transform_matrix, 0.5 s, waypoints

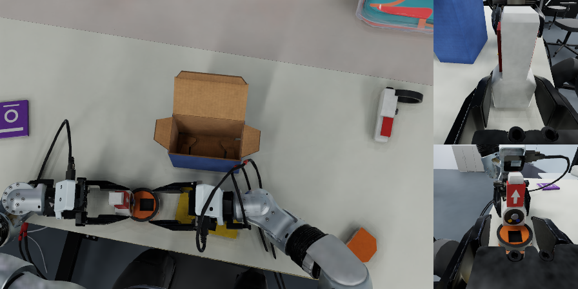R 184 98 72, -26 96 -12, 96 27 -1, 47. L 174 164 42, 29 -94 -20, -96 -29 0, 42. Camera 115 -26 899, 24 7 -97, 28 -96 0
right matrix: -0.022 0.964 -0.264 0.184 0.114 0.265 0.957 0.098 0.993 -0.009 -0.116 0.072; gripper: 0.047
left matrix: 0.060 -0.956 0.286 0.174 -0.188 -0.292 -0.938 0.164 0.980 0.003 -0.197 0.042; gripper: 0.042

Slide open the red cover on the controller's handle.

right matrix: 0.000 0.958 -0.287 0.178 0.001 0.287 0.958 0.153 1.000 0.000 -0.001 0.079; gripper: 0.036
left matrix: 0.062 -0.956 0.287 0.174 -0.188 -0.293 -0.937 0.164 0.980 0.004 -0.198 0.042; gripper: 0.028
